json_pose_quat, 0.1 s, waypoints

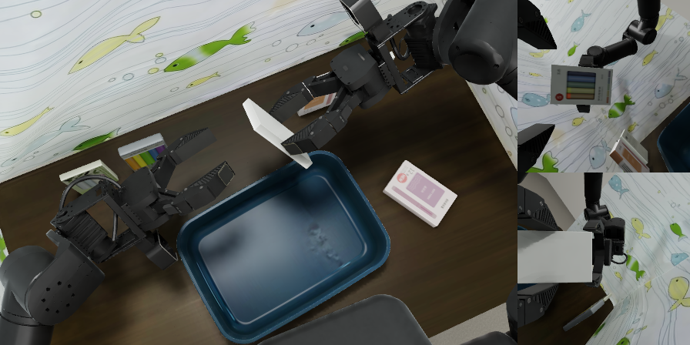R 386 -87 261, -17 93 -32, 80 -6 -60, 75. L 396 -7 271, 18 -97 16, 75 3 -66, 102. Camera 161 37 1032, 23 -9 -97, -37 -93 0
{"right": {"position": [0.386, -0.087, 0.261], "rotation": [0.546, -0.699, -0.416, -0.200], "gripper": 0.075}, "left": {"position": [0.396, -0.007, 0.271], "rotation": [0.373, 0.209, 0.613, -0.665], "gripper": 0.102}}

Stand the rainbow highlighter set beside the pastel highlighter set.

{"right": {"position": [0.395, -0.093, 0.262], "rotation": [0.541, -0.645, -0.503, -0.196], "gripper": 0.068}, "left": {"position": [0.401, -0.028, 0.285], "rotation": [0.436, 0.261, 0.606, -0.612]}}
